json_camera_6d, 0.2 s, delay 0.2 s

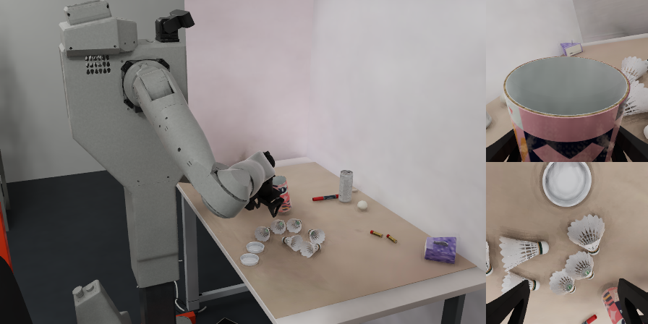R 85 174 1821, 8 80 59, -71 -37 59, 75. L 157 119 2098, 85 20 -49, -51 56 -66, 68. Camera 941, 0 -94 -34
{"right": {"position": [0.085, 0.174, 1.821], "rotation": [-0.696, 0.471, -0.542, -0.714, -0.371, 0.594], "gripper": 0.075}, "left": {"position": [0.157, 0.119, 2.098], "rotation": [-0.144, -0.804, -0.576, -0.507, 0.560, -0.655], "gripper": 0.068}}

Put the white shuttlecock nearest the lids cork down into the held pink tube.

{"right": {"position": [0.067, 0.186, 1.833], "rotation": [-0.445, 0.589, -0.674, -0.889, -0.195, 0.415], "gripper": 0.076}, "left": {"position": [0.166, 0.131, 2.061], "rotation": [-0.245, -0.738, -0.629, -0.597, 0.626, -0.502], "gripper": 0.061}}
